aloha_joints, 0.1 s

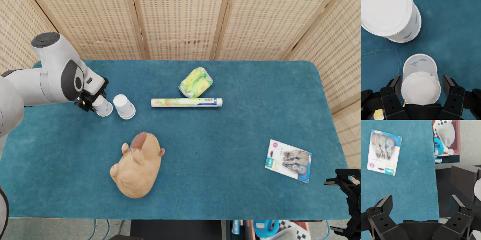R joints -6 -43 -8 -155 -6 112 36, 311 -328 305, 1 0 -100, -100 0 -1, 85. L joints 11 30 1 -109 -1 138 78, 610 385 76, -3 -1 -100, -94 34 2, 61. Camera 295 13 768, 37 4 -93, 11 -99 0
[0.190, 0.529, 0.025, -1.903, -0.019, 2.407, 1.361, 0.72, -0.104, -0.759, -0.133, -2.713, -0.098, 1.961, 0.631, 1.00]

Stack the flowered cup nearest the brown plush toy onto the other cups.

[0.183, 0.537, 0.028, -1.911, -0.015, 2.448, 1.348, 0.67, -0.104, -0.759, -0.133, -2.713, -0.098, 1.961, 0.631, 1.00]
